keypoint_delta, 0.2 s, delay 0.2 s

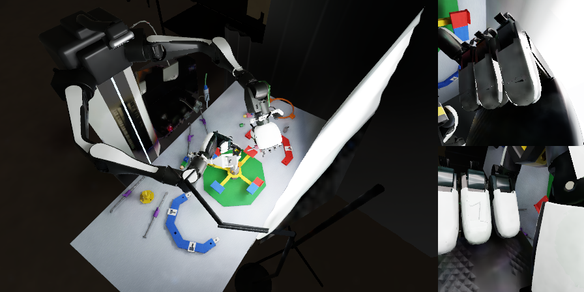R 69 789 479, 76 65 6, 7 1 -100, 31, tips 39 96 68, 40 40 73, 23 74 8, 39 72 -5, 53 72 -17. L 169 826 531, -40 92 0, 42 18 -89, 15, tips 31 -92 69, 31 -50 72, 20 -74 9, 32 -73 -5, 47 -73 -20. Camera 1024, 0 84 54, 100 0 0

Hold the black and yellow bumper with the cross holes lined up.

R499501502504500471499500533t500500500i500500500 L477498475484495537499497511i500500500r500500500
